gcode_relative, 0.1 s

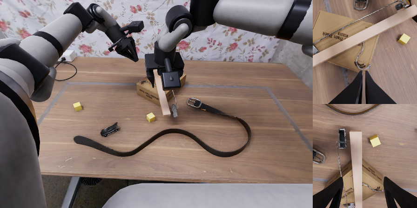R 461 37 196, 10 2 -99, -15 99 0, 55. L 616 138 196, -12 -58 -81, -95 31 -8, 3. Base. Camera 66 61 503, 70 -1 -71, 0 -100 2

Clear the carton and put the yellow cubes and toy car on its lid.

T1 G91 G1 X0.0 Y0.0 Z0.0 A0.0 B0.0 C0.0 S54.6
T2 G91 G1 X0.0 Y0.0 Z0.0 A0.0 B0.0 C0.0 S3.3
M100 (base) 4.9 0.0 0.0
